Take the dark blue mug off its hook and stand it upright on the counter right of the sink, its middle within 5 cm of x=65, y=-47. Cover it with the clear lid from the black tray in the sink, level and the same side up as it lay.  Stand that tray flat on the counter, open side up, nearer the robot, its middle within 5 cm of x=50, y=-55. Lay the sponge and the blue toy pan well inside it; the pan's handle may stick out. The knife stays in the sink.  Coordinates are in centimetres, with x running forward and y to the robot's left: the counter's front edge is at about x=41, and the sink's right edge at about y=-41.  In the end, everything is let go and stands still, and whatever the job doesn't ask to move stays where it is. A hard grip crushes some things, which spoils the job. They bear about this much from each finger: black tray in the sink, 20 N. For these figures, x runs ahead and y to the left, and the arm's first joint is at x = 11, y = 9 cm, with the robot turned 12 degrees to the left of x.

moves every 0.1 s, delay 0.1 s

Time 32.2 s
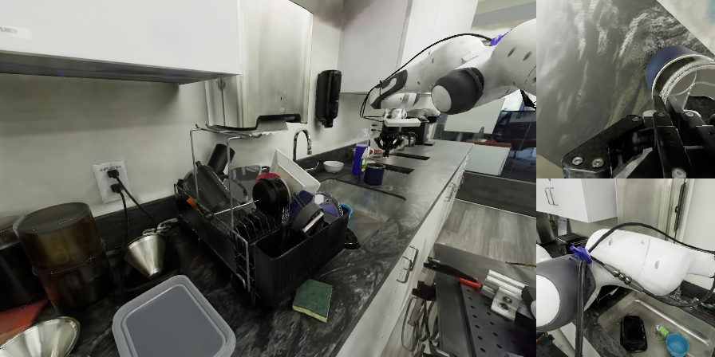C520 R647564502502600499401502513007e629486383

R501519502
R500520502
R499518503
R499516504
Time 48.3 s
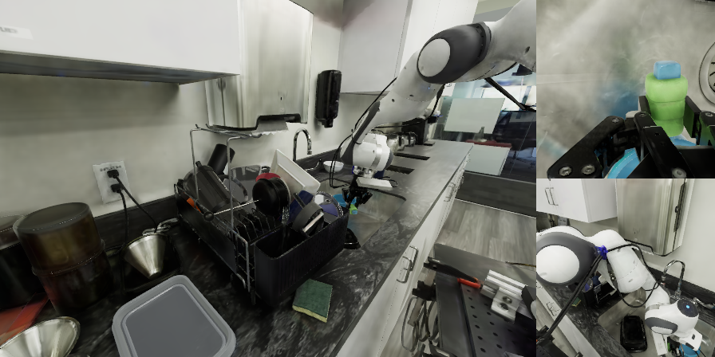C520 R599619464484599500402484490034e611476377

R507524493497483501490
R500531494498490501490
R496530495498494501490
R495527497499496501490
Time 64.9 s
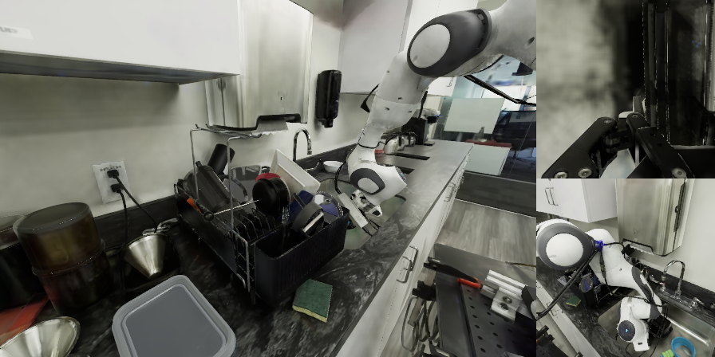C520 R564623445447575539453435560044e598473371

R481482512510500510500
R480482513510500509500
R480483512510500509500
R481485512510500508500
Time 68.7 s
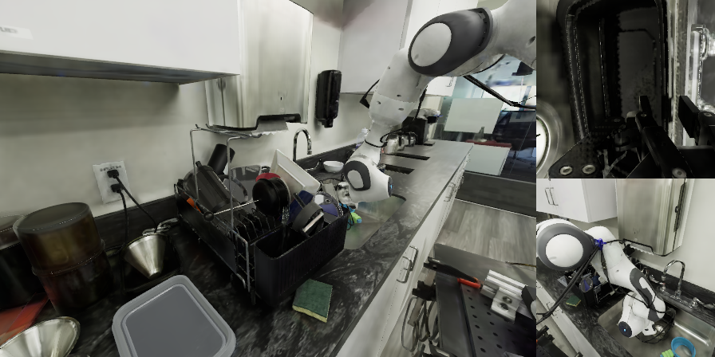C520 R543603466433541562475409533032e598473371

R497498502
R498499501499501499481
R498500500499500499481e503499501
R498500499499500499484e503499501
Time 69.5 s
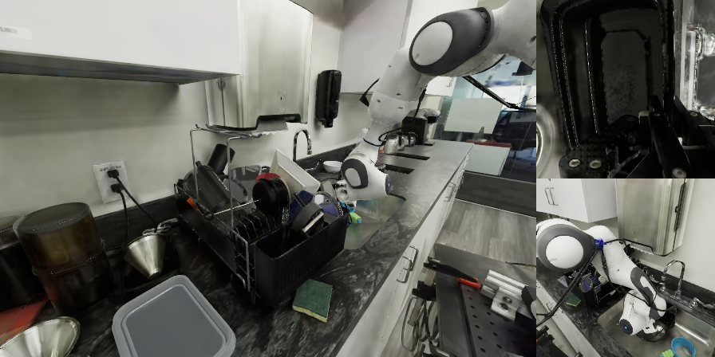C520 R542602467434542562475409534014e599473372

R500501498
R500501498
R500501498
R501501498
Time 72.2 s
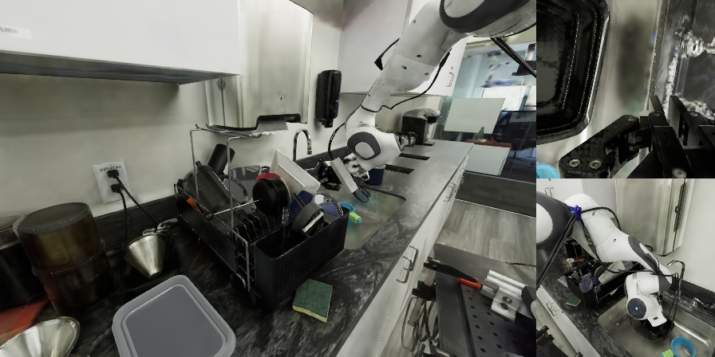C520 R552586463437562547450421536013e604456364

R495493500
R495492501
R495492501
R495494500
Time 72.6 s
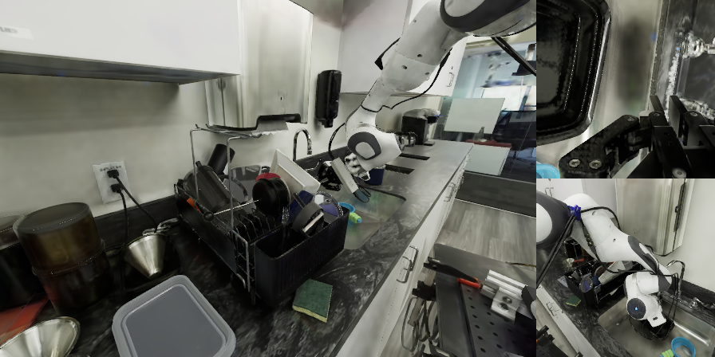C520 R551585463436561548451421536013e604456363

R497497499
hold
hold
hold
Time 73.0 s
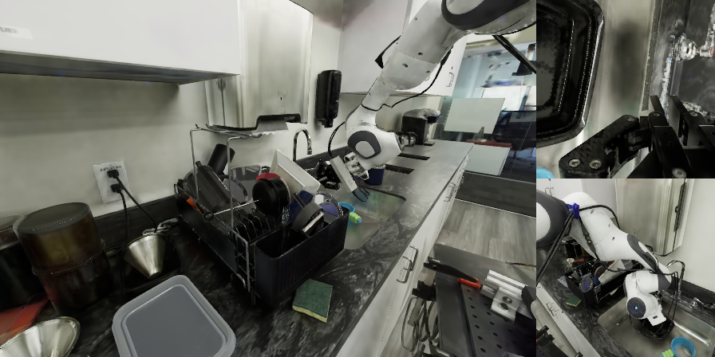C520 R551584463436560547452420536013e604456363

hold
hold
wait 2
R501501496499496498500
R503502492498492495500
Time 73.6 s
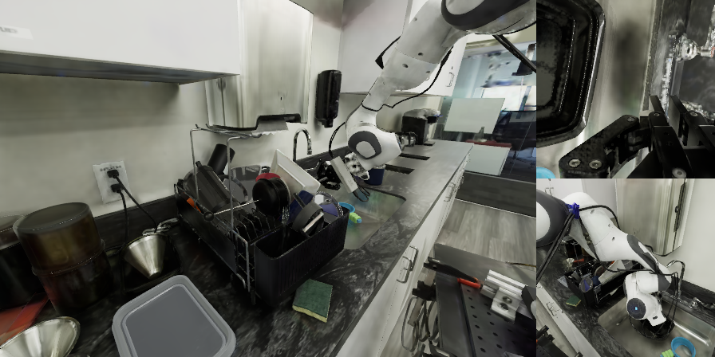C520 R551585462435561546450421535013e604455363

R508504483496485491512
R512504476495480488512
R515504471495475485522
R516504469495471483513
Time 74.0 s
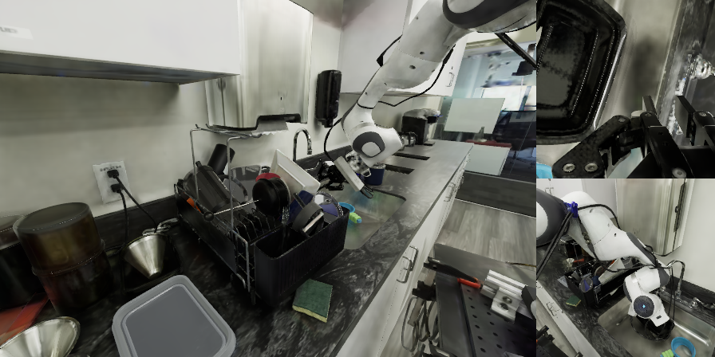C520 R553587456435570531436428528026e605454362

R517505470497468482512
R516506472499466481500
R515507476503465480500
R514507480505463480500
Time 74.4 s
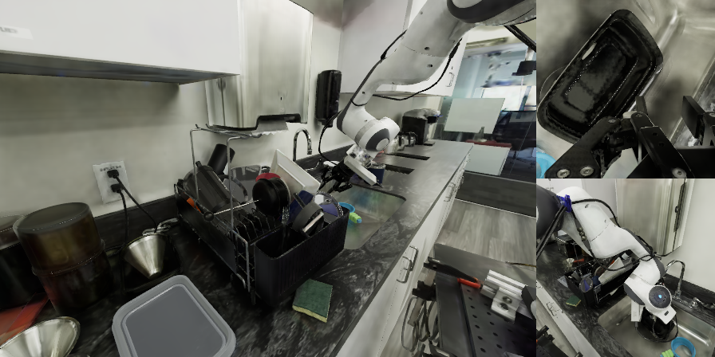C520 R558589447444583507417444503038e604453360

R513507483507462480500
R513507486508461480500
R513507489509460481500
R512507490509459481500
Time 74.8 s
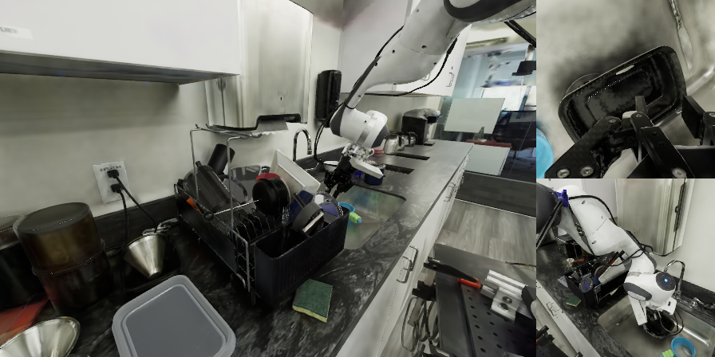C520 R563592441464593494412464468038e600452358

R512509492510458482500
R511511493511457483500
R508514496512457486500
R506517501514457488500
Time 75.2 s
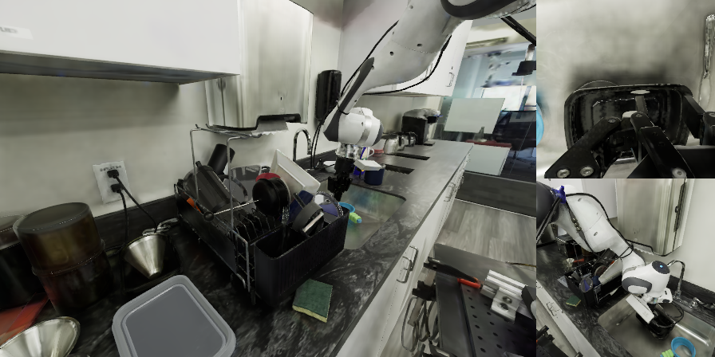C520 R567594436485598490428482433038e595452354

R502519506516459491500
R500521509517460494500
R497520511517463496500
R495519511516465498500
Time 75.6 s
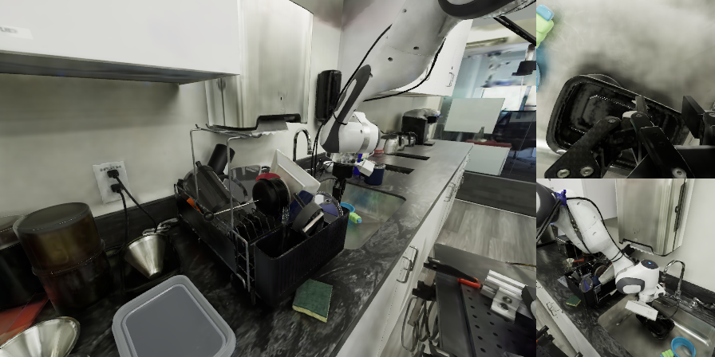C520 R568599435495600500457498410038e592453353

R493517511515468500500
R492516512514470500500
R492515512513472501500
R492515513513472501500e514510520
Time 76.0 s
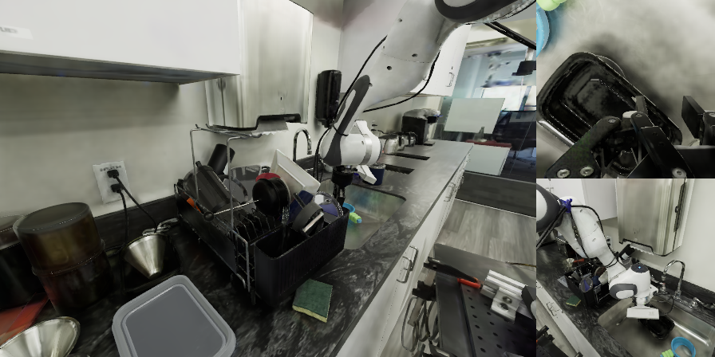C520 R567603435495599511485510402038e592455354

R492515513513473501500e518511523
R492514513513473502500
R492514513513473502500
R492514513513473502500
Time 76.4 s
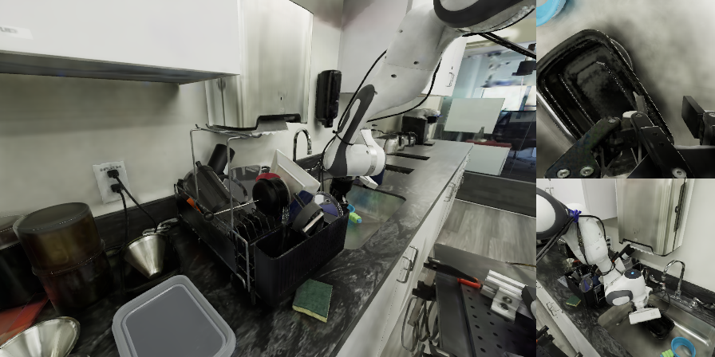C520 R566607436491598519510520403038e596457359

R491514513513473502500
R491514513513473502500
R490514512513473502500
R491513513513474502500
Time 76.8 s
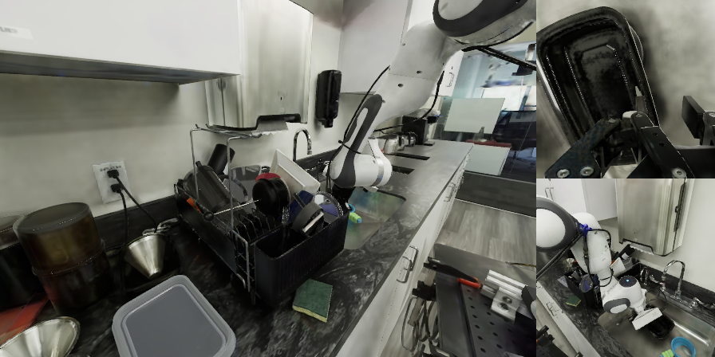C520 R565611437485595526534530411038e601460365

R491511512512478502500
R491509512511481502500
R492505511508488502500
R492502511506492502500
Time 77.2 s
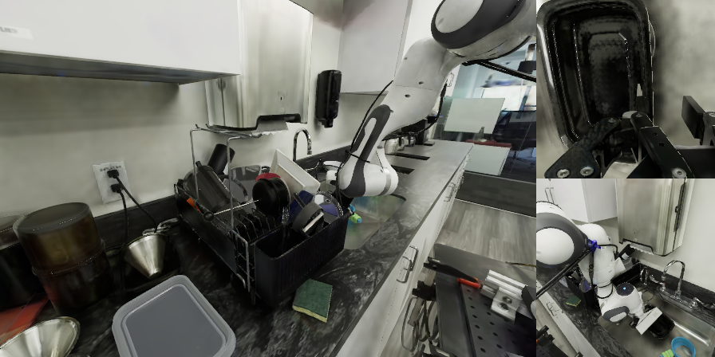C520 R564615438480593530550536421038e606464370

R492499511505496502500
R492497511504497502500
R493498511504498502500
R494498511504498502500
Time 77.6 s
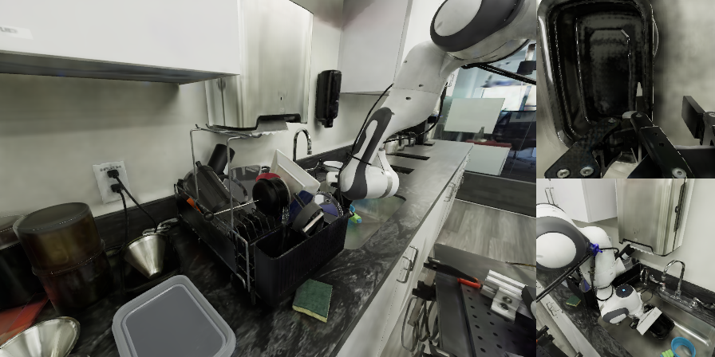C520 R564615438479593531552537423038e607465371

R495499510503498502500
R497501508
R498502507
R499502504
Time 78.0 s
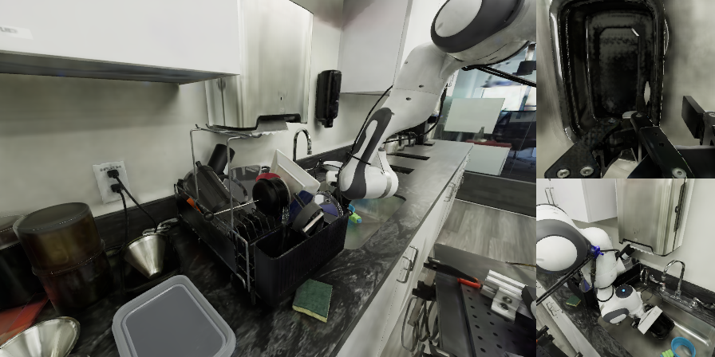C520 R563614440477592533553540425038e608466372

R499501502
R499500499
R499500499
hold
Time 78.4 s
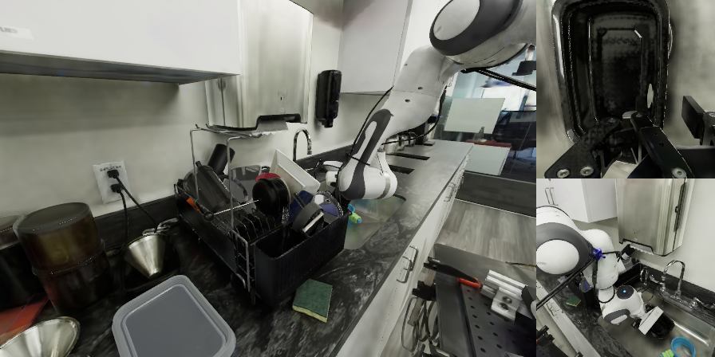C520 R562615441477592533553540425038e608468373

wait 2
R497510501500501501500
R494520503
R494520503
R493524505
R493524507
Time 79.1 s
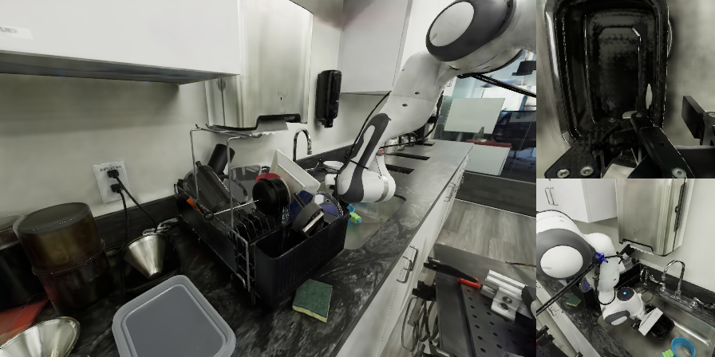C520 R561619441476592533552540425038e607471374

R493520508501501501500
R493518508
R493515507
R494513506
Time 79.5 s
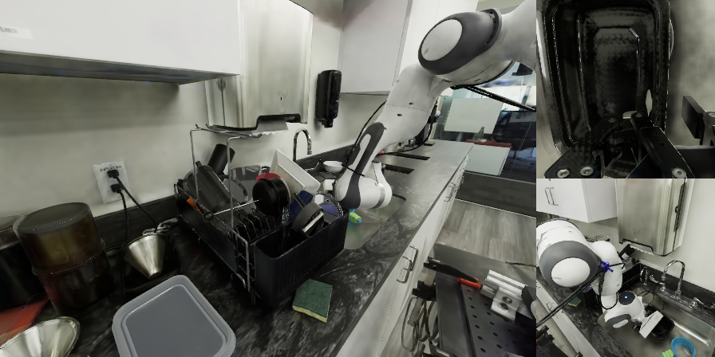C520 R560625442476591533552541425038e607476376

R494512506
R495509505
R495508505
R496509505
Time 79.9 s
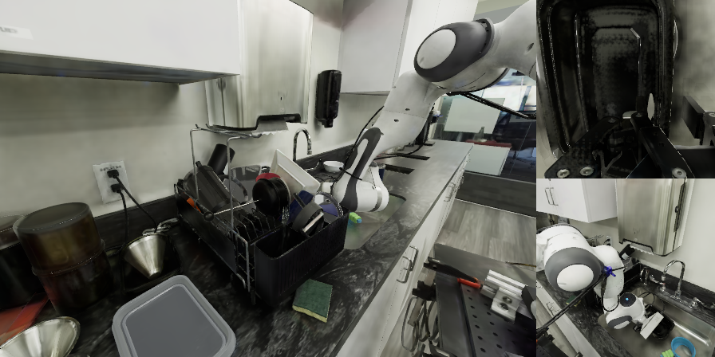C520 R559627443475591533551541425038e606479377

R496509504
R497507503
R497505502
R498503502
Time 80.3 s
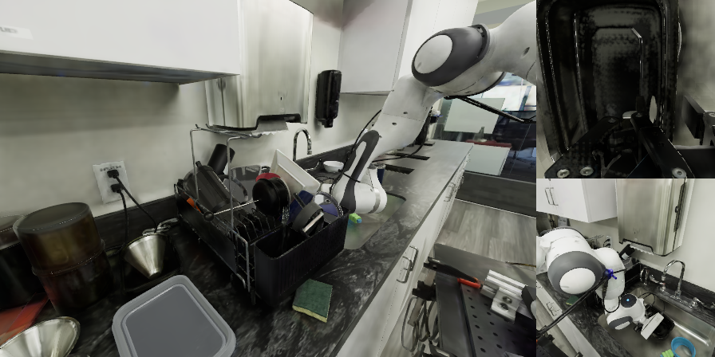C520 R559629444475591533551541425038e606481378

R499502501
hold
hold
hold
hold
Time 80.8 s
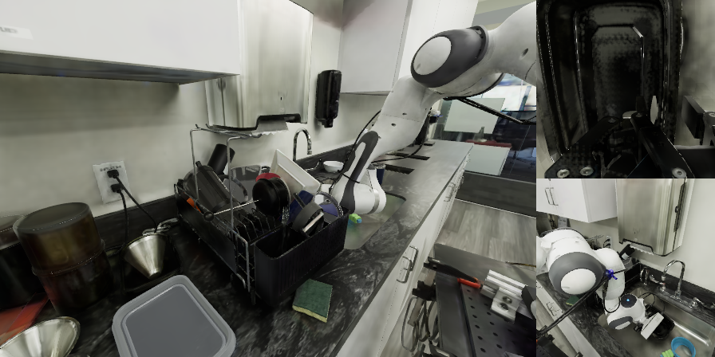C520 R558630444475591533551542425038e605482378

hold
hold
hold
hold
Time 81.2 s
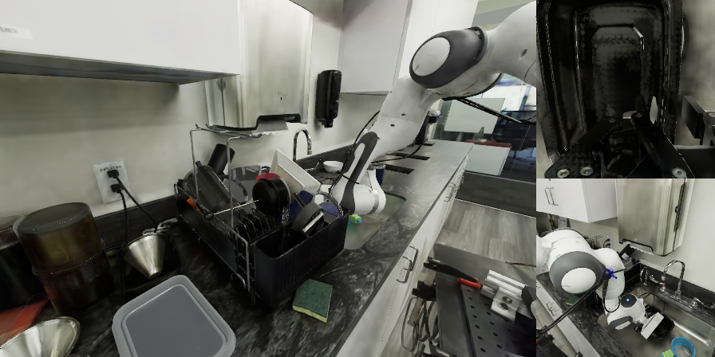C520 R558630444476591534552541425038e605482378

hold
hold
hold
R499500500500501500475
R499500500500500500475
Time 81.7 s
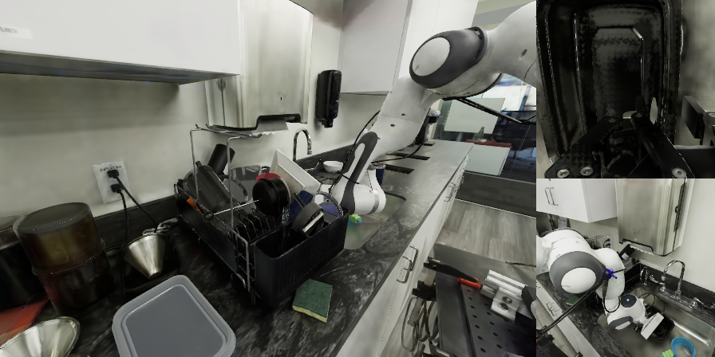C520 R558630444476591534551541425035e605482378

R499500500500500500478
R500500500500500500488
hold
hold
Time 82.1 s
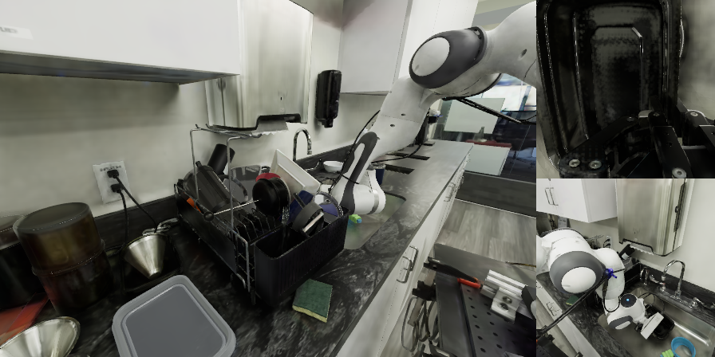C520 R558630444476591534551541425014e604482377

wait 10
R501494499
R502489498
R504481496
R506474493
R510468488
R513464483
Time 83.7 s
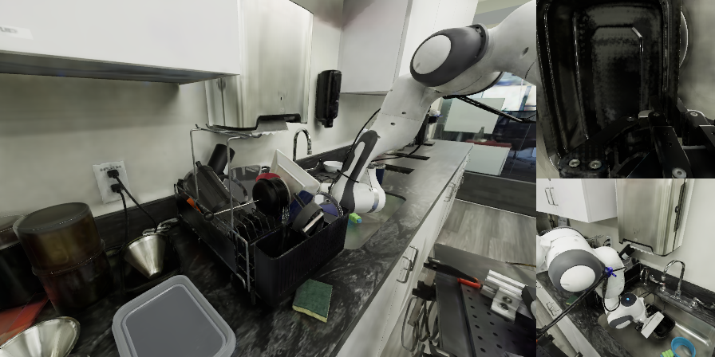C520 R558627445476591535551542425014e605479377

R513470483
R510477485
R507485487
R504490488
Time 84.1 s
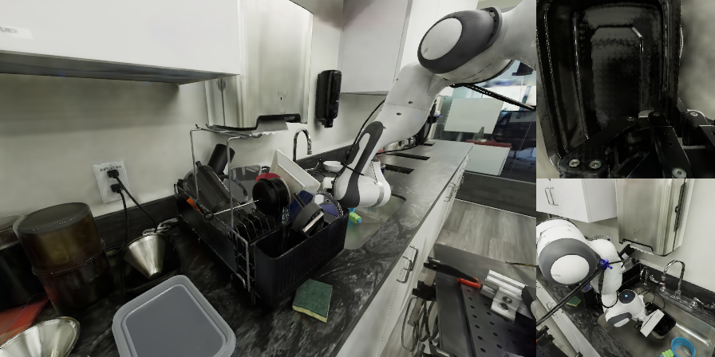C520 R561621444476591535551542425014e606474375

R503492489
R503492490
R502492492
R501493495
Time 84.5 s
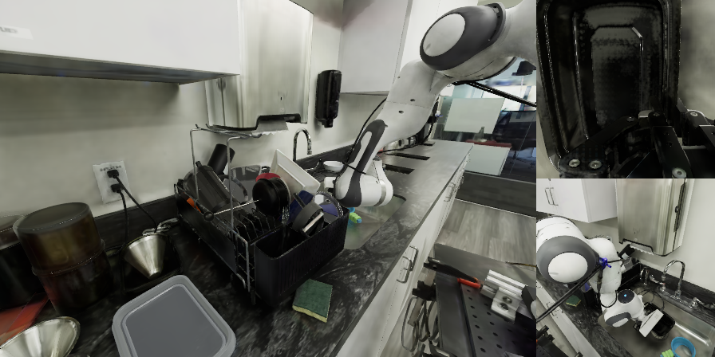C520 R561620442476591534551542425014e607473375

R501495497
R500498499
hold
R499502501
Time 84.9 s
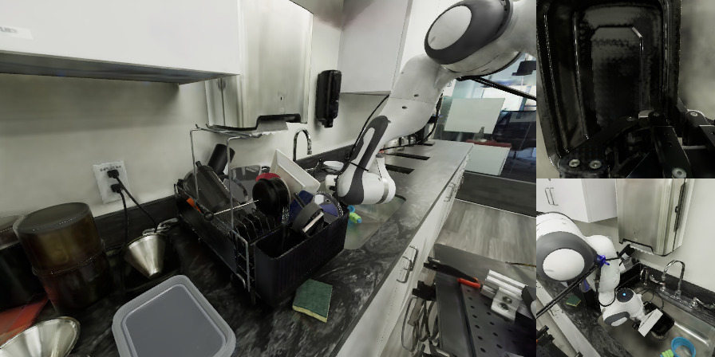C520 R562619441476591534551542425014e608470374

R499503501
R499503501
R499503501
R499503501
R499503501
R499503501
R499503501
R503494499
R506485497
R512470493
R518456489
R524445485
R528439481499500499500
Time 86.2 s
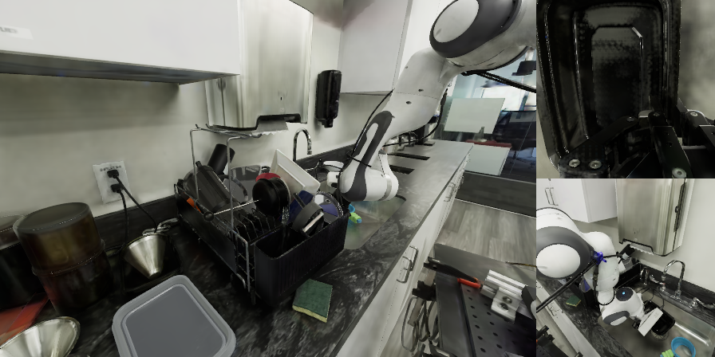C520 R564612441475590535550543425014e611465371

R535437478498502499500
R540437477498504499500
R547438477498506499500
R552439477498508499500
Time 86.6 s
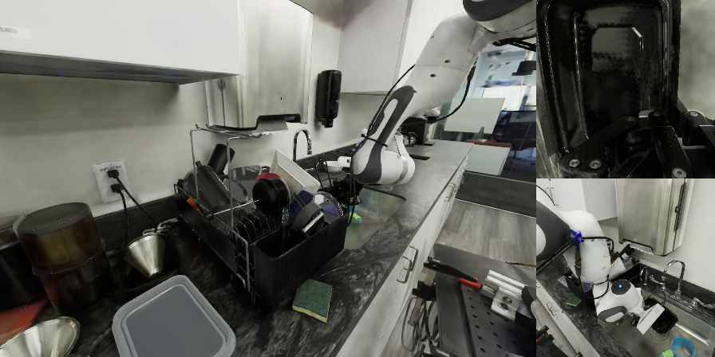C520 R573596438476590536548543423014e619451363

R556441479498511499500
R558443480498513499500
R560446485498516499500
R561448489498518499500
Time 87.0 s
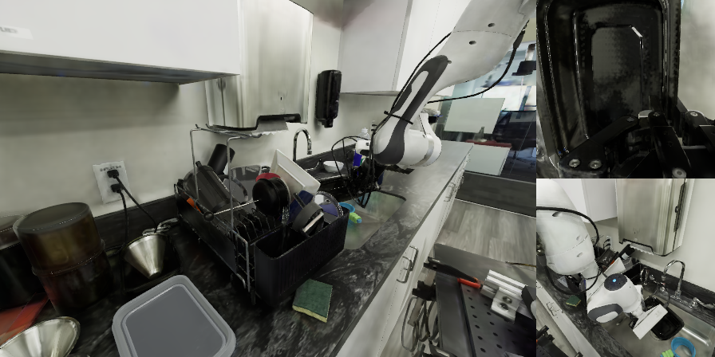C520 R589582436480591537539542418014e626439351

R562452495498521499500
R563455499499523499500
R563460504499526500500
R562463507499528500500
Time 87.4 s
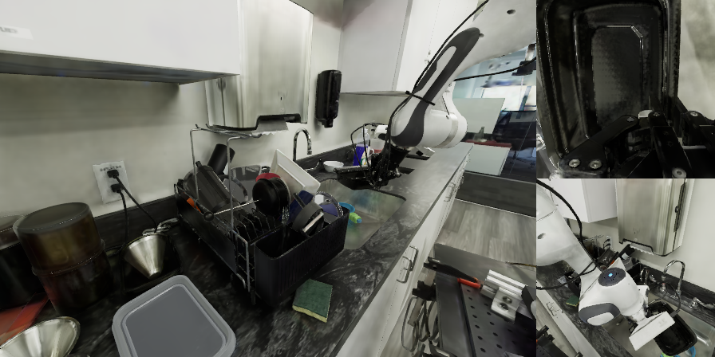C520 R608570438490591539522541411014e630432340

R558466510499528501500
R556467512499528501500
R554470517500528501500
R554473522500529501500
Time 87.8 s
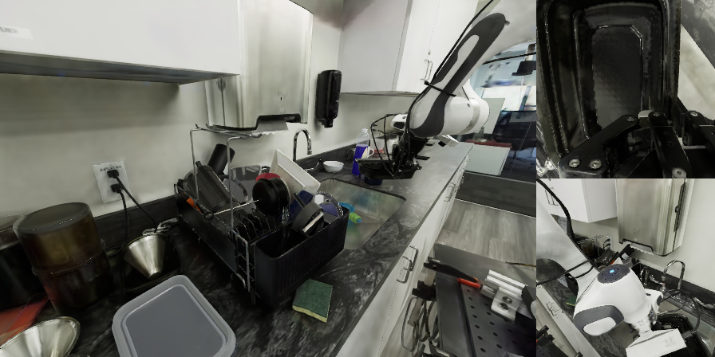C520 R627563441501592540498540408014e630429333

R552479526500529501500
R550484530500529501500
R548490535500528500500
R546497540499528500500
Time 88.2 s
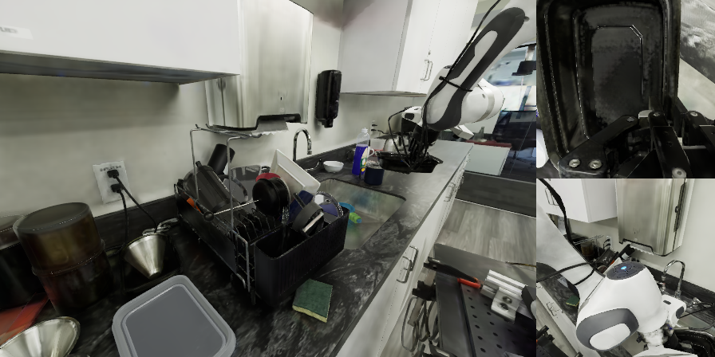C520 R646557448512592537469539413014e632430335

R545505546499528499500
R543511550499528499500
R542516553500528499500
R541520555500528499500
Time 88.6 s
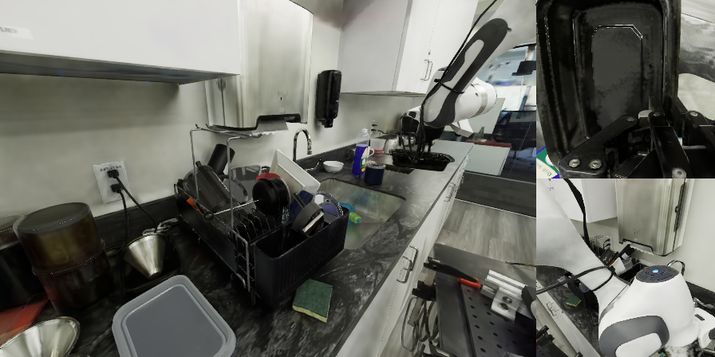C520 R658559457521592532449538423014e631434343

R539526556500526499500
R536530556500524499500
R529536553500518499500
R524541550500513499500
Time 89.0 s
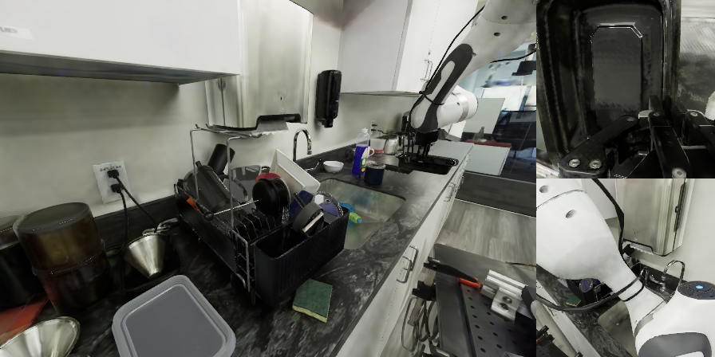C520 R669567469528593526433538436014e629444357

R518538542501509499500
R513533536501507500500
R506520527501505500500
R501509520501503501500
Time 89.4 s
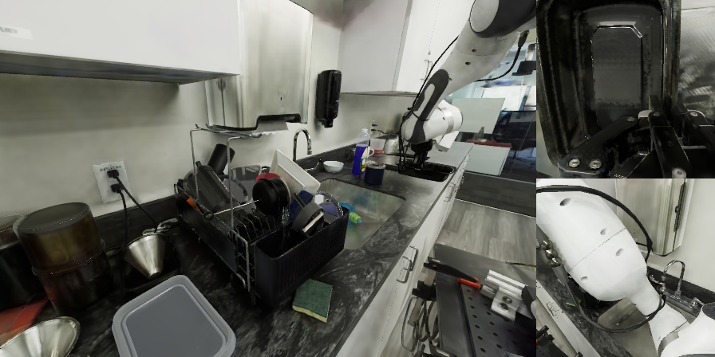C520 R674578477531592523430539440014e628454367

R498501514
R497497510
R497496508
R497497507
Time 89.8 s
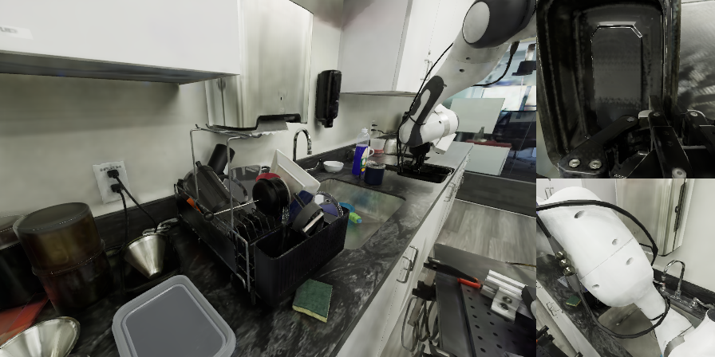C520 R675578479532592523430539441014e628456369

R497498506
R498500504
R499501502
R500502501
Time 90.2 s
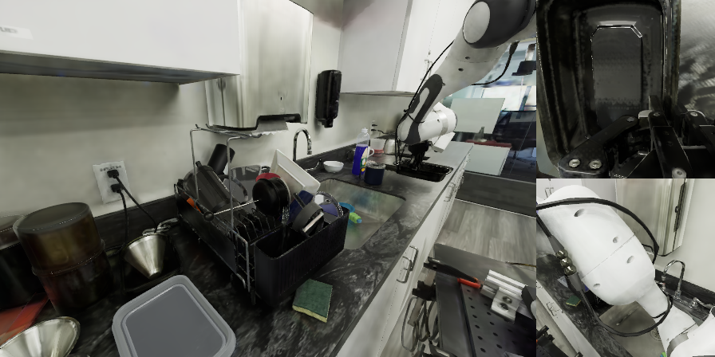C520 R674578480530592523428538442014e628457369

hold
hold
hold
hold
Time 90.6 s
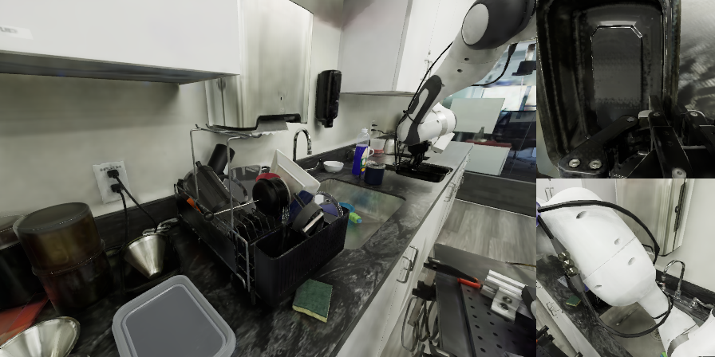C520 R674578480531592523428538442014e628458370

hold
R500509500
R501519500
R501519500
R501522502
R501520504
R501518505503500499500
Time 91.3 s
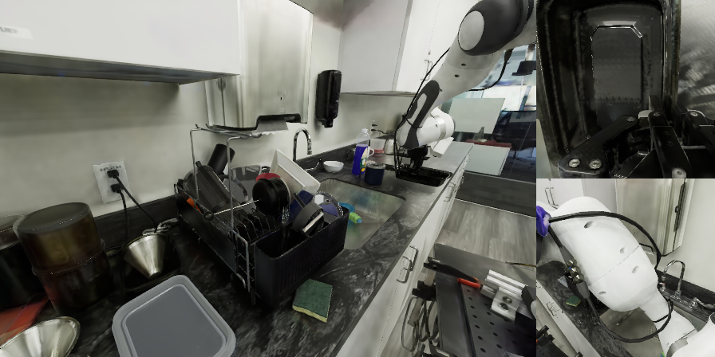C520 R674584479530593521428537441014e628460372

R501514506503500499500
R501512506503500499500
R501510505503499499500
R501509505503499499500
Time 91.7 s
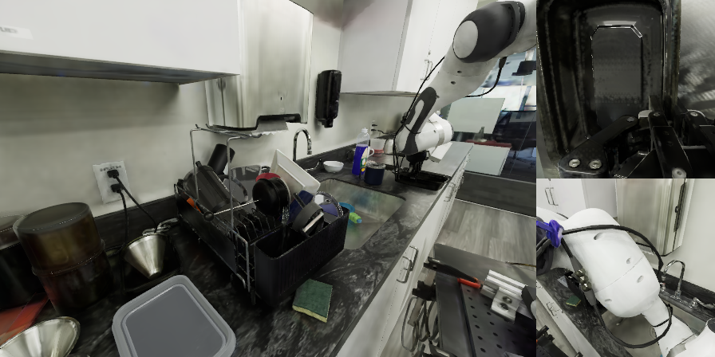C520 R674589479531593521428538442014e628463374

R501509504
R501509504
R501508505
R501505505
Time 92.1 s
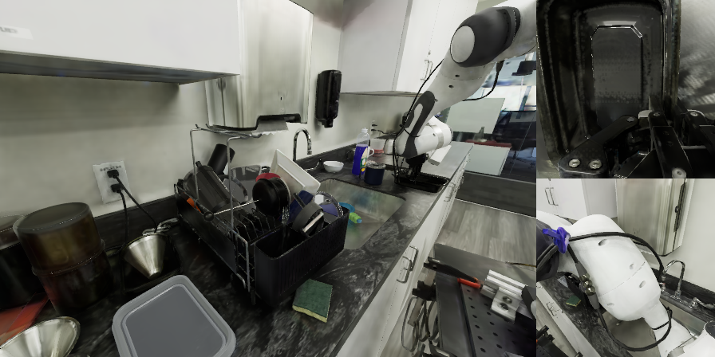C520 R674592479531593522428538442014e628464375

R501503505
R500501504
R501500504
R501500503
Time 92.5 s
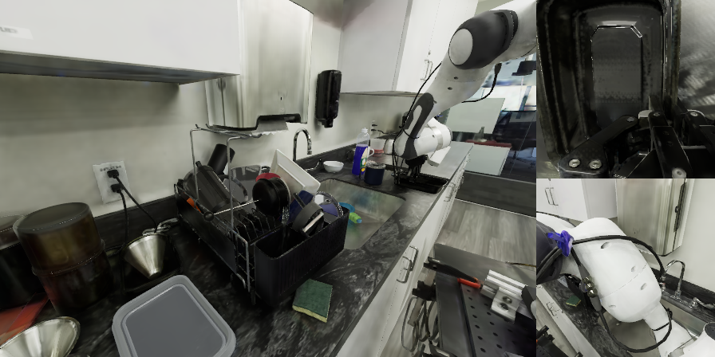C520 R674592480531592522428538442014e628465375

R501500503
R501500502
hold
hold
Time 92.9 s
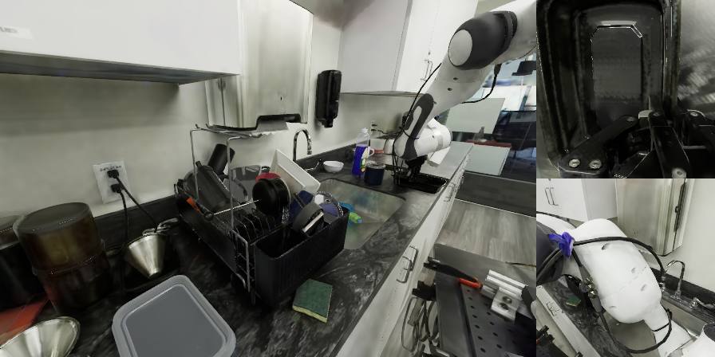C520 R674592481531592524429539442014e628466375

hold
hold
hold
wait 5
R499500499500500500519
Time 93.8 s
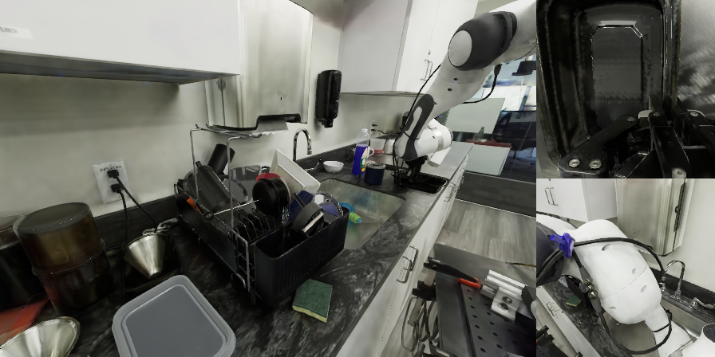C520 R675592481531592524429540442015e628466375

R499500499500500500519
R499500499500500500516
R499499499500500500507
hold
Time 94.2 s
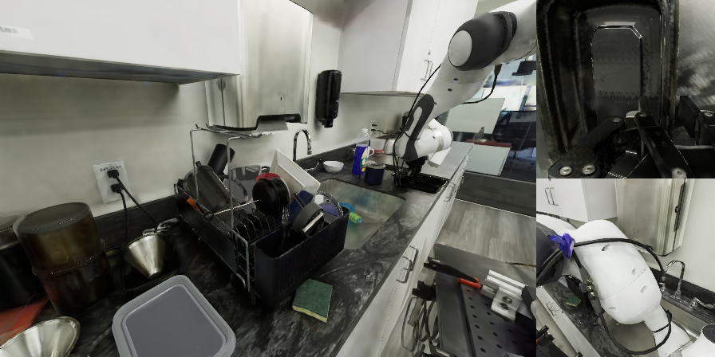C520 R674592481531592524429540442033e627465375

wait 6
R496490497
R493481495
R486467489
R480456482498500501500
